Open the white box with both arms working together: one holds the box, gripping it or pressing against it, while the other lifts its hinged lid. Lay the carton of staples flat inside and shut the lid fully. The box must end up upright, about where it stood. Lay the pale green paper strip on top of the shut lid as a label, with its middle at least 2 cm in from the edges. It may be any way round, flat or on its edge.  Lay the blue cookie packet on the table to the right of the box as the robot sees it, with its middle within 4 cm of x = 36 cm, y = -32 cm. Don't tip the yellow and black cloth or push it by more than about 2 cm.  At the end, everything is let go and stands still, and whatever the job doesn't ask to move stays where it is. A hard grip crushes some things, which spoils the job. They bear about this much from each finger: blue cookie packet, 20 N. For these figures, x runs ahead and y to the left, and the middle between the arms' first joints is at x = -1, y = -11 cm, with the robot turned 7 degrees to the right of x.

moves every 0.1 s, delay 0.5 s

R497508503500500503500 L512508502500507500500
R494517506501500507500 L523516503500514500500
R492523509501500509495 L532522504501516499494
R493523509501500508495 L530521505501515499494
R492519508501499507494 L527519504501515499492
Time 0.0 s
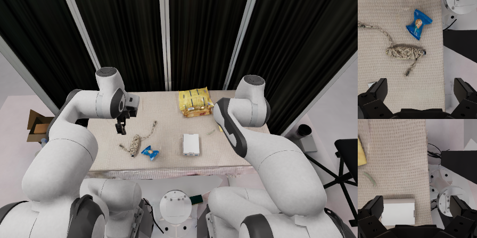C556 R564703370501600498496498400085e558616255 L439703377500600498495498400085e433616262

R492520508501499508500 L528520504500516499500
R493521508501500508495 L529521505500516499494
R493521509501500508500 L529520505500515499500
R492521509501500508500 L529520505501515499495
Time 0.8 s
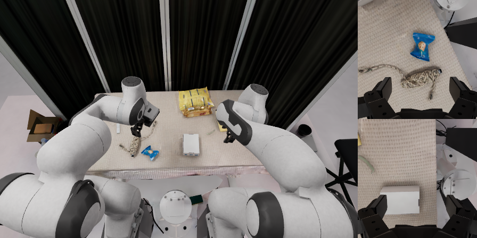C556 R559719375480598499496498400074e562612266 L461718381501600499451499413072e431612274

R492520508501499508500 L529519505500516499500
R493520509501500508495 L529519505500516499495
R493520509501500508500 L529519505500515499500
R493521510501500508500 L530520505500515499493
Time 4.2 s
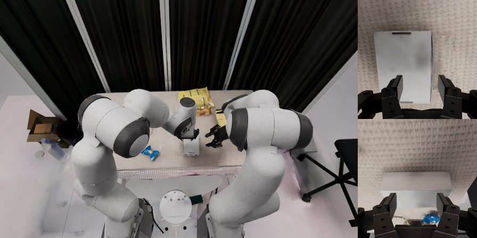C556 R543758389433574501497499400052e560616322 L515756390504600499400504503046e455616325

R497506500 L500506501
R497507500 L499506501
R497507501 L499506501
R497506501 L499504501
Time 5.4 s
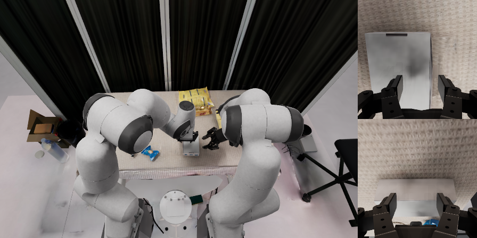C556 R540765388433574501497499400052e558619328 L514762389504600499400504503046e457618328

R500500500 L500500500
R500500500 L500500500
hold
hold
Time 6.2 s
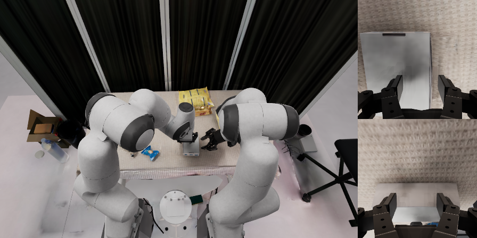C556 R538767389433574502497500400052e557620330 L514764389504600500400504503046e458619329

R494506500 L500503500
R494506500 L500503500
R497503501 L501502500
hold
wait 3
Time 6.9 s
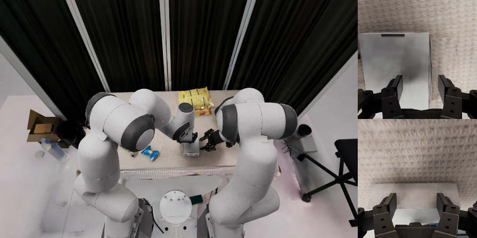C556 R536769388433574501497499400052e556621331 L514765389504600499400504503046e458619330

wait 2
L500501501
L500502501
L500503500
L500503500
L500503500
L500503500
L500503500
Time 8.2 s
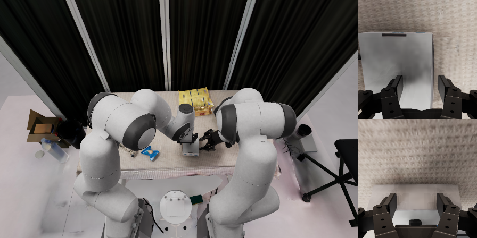C556 R536769388433574501497499400052e556621332 L514766389504600500400504503046e459620331

L500500500500500500479
L500500500500500500479
L499501500500500500483
L497502499500500500492
L501503498
L501503498
L501503498
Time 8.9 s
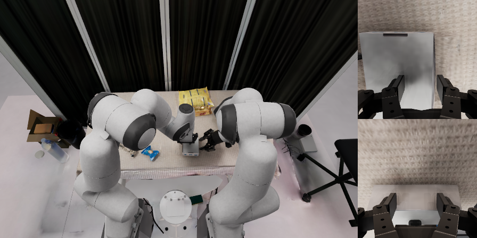C556 R536769388433574501497499400052e556621332 L515766390504600500400504503033e459620331

L501503498
L501503498
L501503498
L501503498
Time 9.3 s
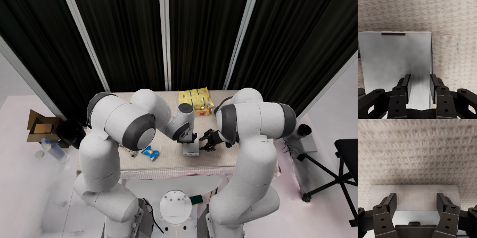C556 R536770389433574502497499400052e556621332 L514766390504600500400504503026e458620331

L501503499499501498500
R498499500 L502503499499503497500
R498499500 L501504499499502495500
L501504499500500495500
R497500500 L504503499500500497500
R495500500 L506503498
R496500500 L506503498
R496500500 L506503498
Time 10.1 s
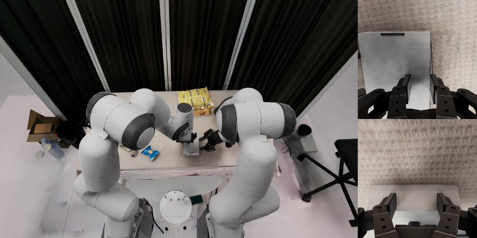C556 R536770388433574501497499400052e556621332 L514766390506600499400506505026e458620331

R496500500 L505503498
R496500500 L505503498
R496500500 L505503498
R496499500 L505503498
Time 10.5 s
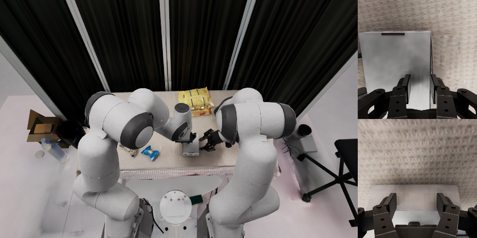C556 R536770388433574502497499400052e556621332 L514766390509600500401509504026e457620331

R496499500 L505503498
R496500500 L505503498
R496500500 L506500498
R496500500 L506497498
R496499500 L506495498
R496499500 L506493498
R496499500 L506491499
R496499500 L507490499
R496500500 L507489498
R496499500 L507489498
R496499500 L508488498
R496499500 L509488498
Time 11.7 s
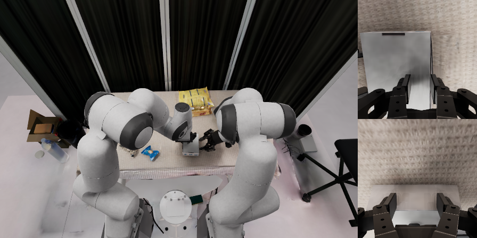C556 R536770388433574501497499400052e556621332 L513764390509600499400509505026e456619330

R496499500 L510487498
R496499500 L511487498
R496499500 L511488498500500497500
R497499500 L511489498499500495500
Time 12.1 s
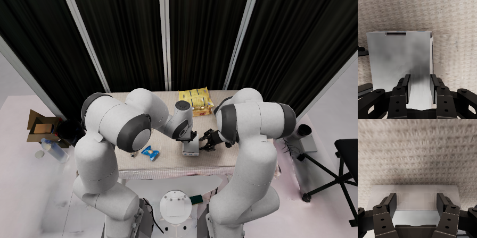C556 R536770388433574502497499400052e556621332 L514761390509600499400509504026e455618328

R496499500 L511489498499501494500
R496499500 L512490497500501494500
R496499500 L513490497500500494500
R496499500 L513491497500500494500
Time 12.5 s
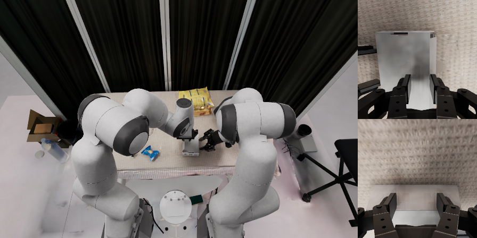C556 R536770389433574502497499400052e556621332 L515757390509600499400509504026e454616325

R496499500 L513492497499500494500
R496499500 L513492497500500495500
R496499500 L514493497500501495500
R496499500 L514494497500501495500
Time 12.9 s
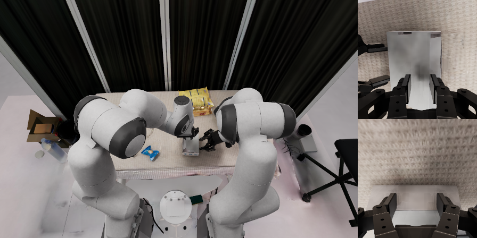C556 R536770389433574502497499400052e556621332 L518752390516599499401516504026e453615323

R496499500 L514495497499500494500
R496499500 L514496496499500494500
R496499500 L515496496499500494500
R497499500 L516497496499501494500
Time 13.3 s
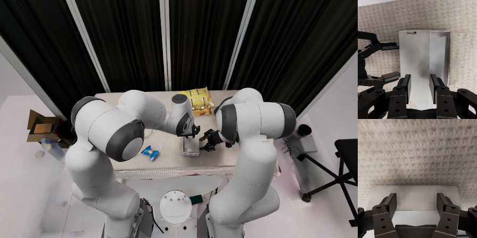C556 R536770389433574502497499400052e556621332 L521748390522598499403522504026e452614321

R497499500 L517498496499501494500
R497499500 L517499496499500493500
R503500500 L517499497500500493500
R511501499 L518496499500500492500
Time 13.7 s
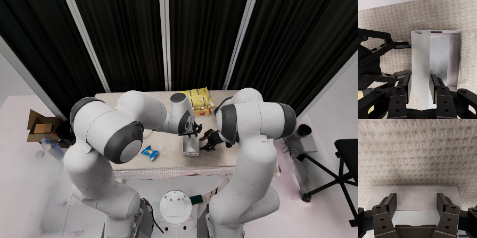C556 R536770389433575502497499400052e556621332 L525745390529596499404529504026e452614320

R514500498 L520498499499500491500
R514500498 L521500499499500490500
R513500498 L520503499500500491500
R513500499 L520504498500500491500
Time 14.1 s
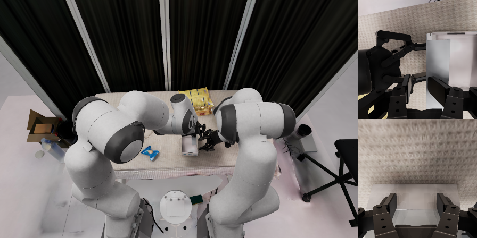C556 R535769389433574501497499400052e556621332 L532744389537593498407537504026e453614321

R509500499 L518506499500500492500
R505501500 L516507500500500492500
R502501499 L506497501500500495500
R502501500 L498486501
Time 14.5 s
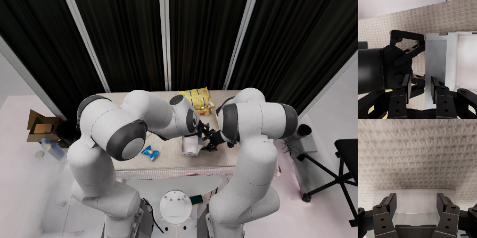C556 R539769388433574502497499400052e557621332 L539743389547588497412547504026e454615323

R502500500 L490479501
R502500500 L488481499
R502500499 L485486499500500501505
L484487500500500500505
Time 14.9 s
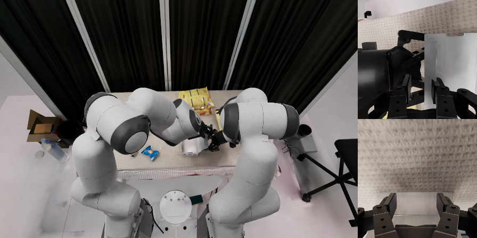C556 R541769388433574501497499400052e558621332 L546746388557582497418557503026e455617327

L485488500
L492494499
L494496499500501500505
L494496499500501500505
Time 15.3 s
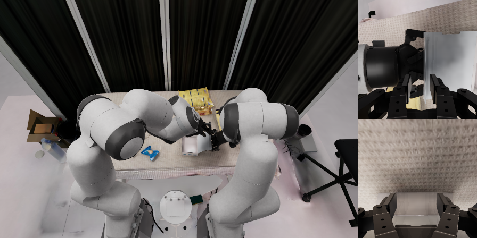C556 R542769388433574501497499400052e558621332 L542739389557582497418557504026e453615322

L492494500
L492494500
L493495499
L493495500
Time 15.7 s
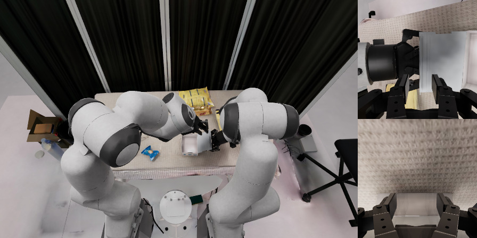C556 R542769388433574501497499400052e558621332 L538735389557582497418557504032e451613317

L493495500
L496497499
L498499499
hold
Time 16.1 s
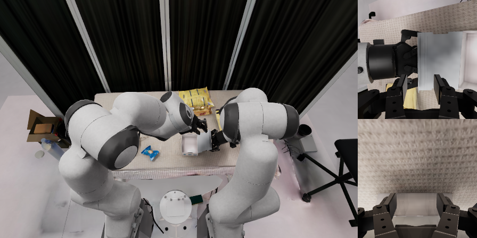C556 R542769388433574501497499400052e558621332 L535734389557582497418557504036e450612315

hold
L497500502e499500499
L488502511501499502500e498500502
L474505524502499504500e496501507
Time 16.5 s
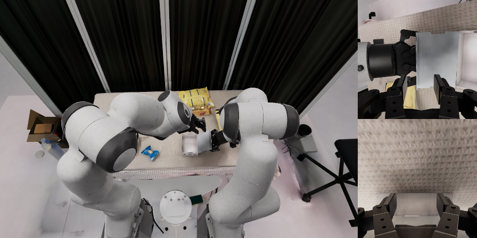C556 R542769388433574501497499400052e558621332 L533732389557582497418557504036e449611313

L459508536502498507500e494502512
L448511543502498508500e492503516
L437512546502498510500e490503517
L426513546502497511500e487503518
L415515544502497512500e485504518
L407515540501497513500e483504518
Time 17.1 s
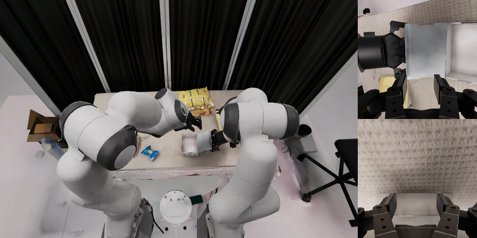C556 R542769388433574501497499400052e558621332 L523734397552585500415552503036e447612316

L402516534500497514500e481505517
L400515526499497514500e479505516
L400515518498496514500e478505514
L404514509497496513500e479505511
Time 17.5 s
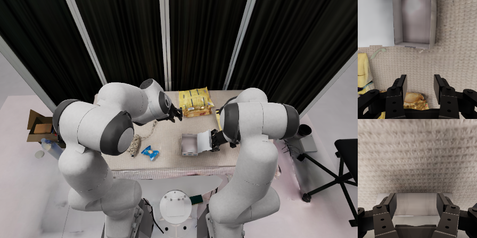C556 R542769388433574501497499400052e558621332 L496739413540591504408540501036e443613322

L413512504497497512500e480505509
L424510498497498511500e482504506
L437508496498498509500e485504504
L455506495498499506500e489503503
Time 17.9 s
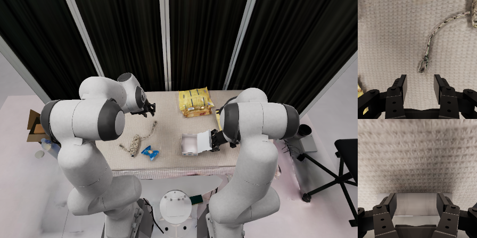C556 R542769388433574501497499400052e558621332 L448746425519598505402519495036e433615328

L475503497499499503500e494502502
L492501499e498501501
hold
L502500501
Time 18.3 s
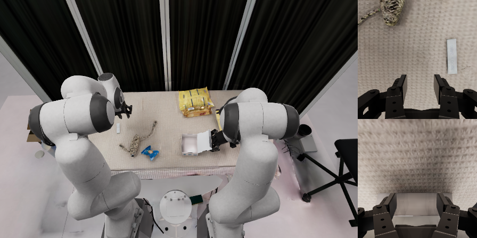C556 R542769388433574501497499400052e558621332 L415751424503600501401503490036e426617331

hold
hold
hold
L497513498500498500500
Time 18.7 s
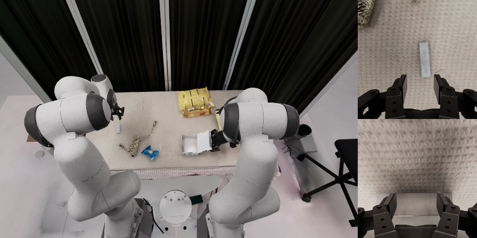C556 R542769388433574501497499400052e558621332 L408752422500600500401500490036e423617331

L494526495500495500500
L492536494500495500500
L494532496500496501500
L497517499
L500513501
L500513501
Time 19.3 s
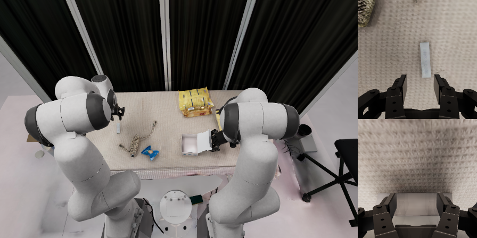C556 R542769388433574501497499400052e558621332 L408756422501600499401500486036e422619333

L499516501
L500514501
L500506501
L500505500
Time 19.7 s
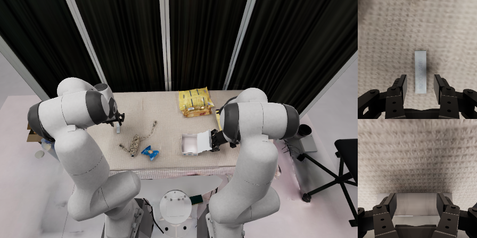C556 R542769388433574501497499400052e558621332 L406766420500600499402500483036e419623339

L499506500
L499509500
L500509501
L500508501
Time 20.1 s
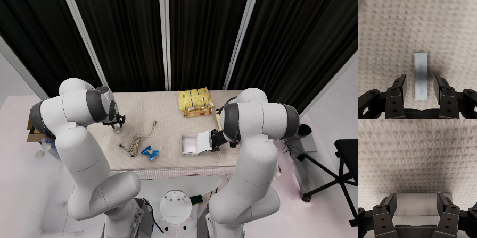C556 R542769388433574501497499400052e558621332 L406771420500600499402500483036e418625342

L500505501
L499502501
hold
hold
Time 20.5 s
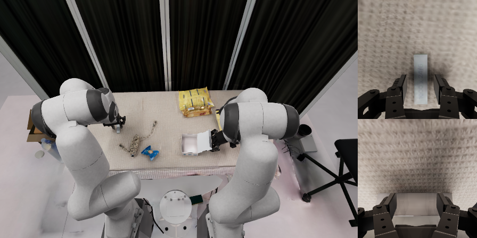C556 R542769388433574501497499400052e558621332 L406773420500600499402500482036e418626343

hold
hold
L500500499500500500464
L500500499500500500464
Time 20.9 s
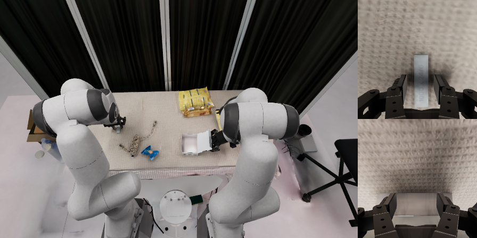C556 R542769388433574501497499400052e558621332 L406775421500600500402500482036e417627345

L500500500500500500468
L500499500500500500478
L500500500500500500482
L500500500500499500482
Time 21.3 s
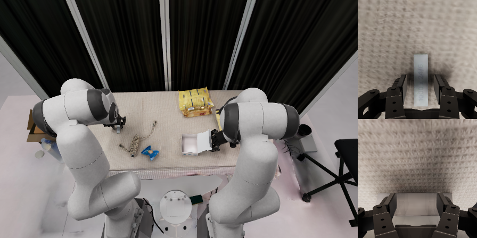C556 R542769388433574501497499400052e558621332 L406775421500600499402500482032e417627345

L500483500500500500482
L501467500
L501456499
L501459498
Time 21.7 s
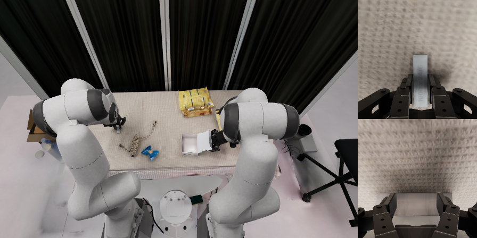C556 R542769388433574501497499400052e558621332 L406775420500600499402500482018e418626344

L501464498
L501463498
L501477498
L501494498
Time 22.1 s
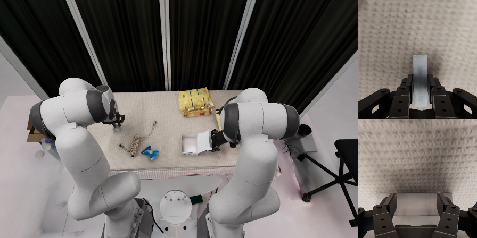C556 R542769388433574501497499400052e558621332 L406766421499600500402499483018e419623340

L501506499
L500503501
L500498501
hold
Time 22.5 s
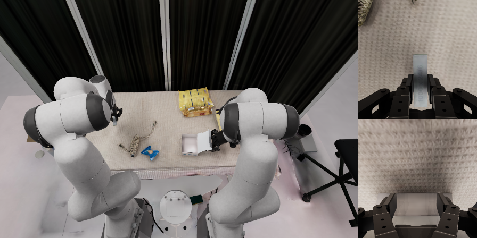C556 R542769388433574501497499400052e558621332 L406750421499600500402499483018e424617330

hold
hold
hold
L505500501e502500500
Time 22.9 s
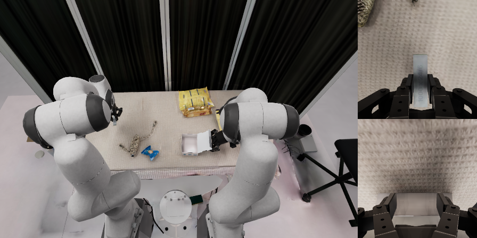C556 R542769388433574501497499400052e558621332 L406751421500600500402499482018e424616329

L521500503e506500501
L544501506500502500490e512500503
L566502506500503500490e518500504
L581503504500504500490e523500504
L591504498501504500490e527501504
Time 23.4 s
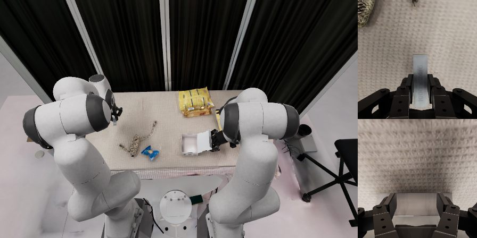C556 R542769388433574501497499400052e558621332 L406750421500600499402500483018e425616330

L599504490501504500490e529501502
L604505480500505500490e531501499
L603504471500505500490e532502497
L599504463500505500490e531502494
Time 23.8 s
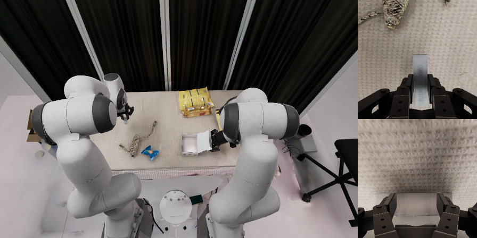C556 R542769388433574501497499400052e558621332 L427751423500600499401500486018e430616331

L590504457501505501490e529501492
L579505454501504501490e526502490
L566505455501503500490e523501490
L551504460500503500490e518501490
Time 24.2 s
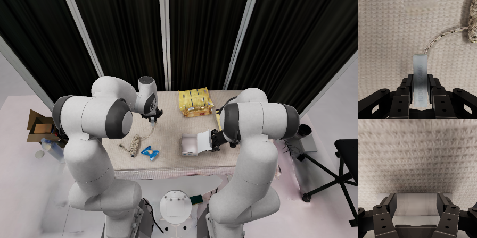C556 R542769388433574501497499400052e558621332 L470752418500600499400500494018e441616331

L535503469e513501492
L519502483500501500490e507501496
L506501495e503501499
L499501502
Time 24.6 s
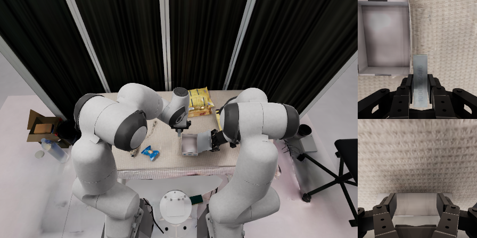C556 R542769388433574501497499400052e558621332 L508753400500600500400500502018e453617327

L500501502
hold
hold
hold
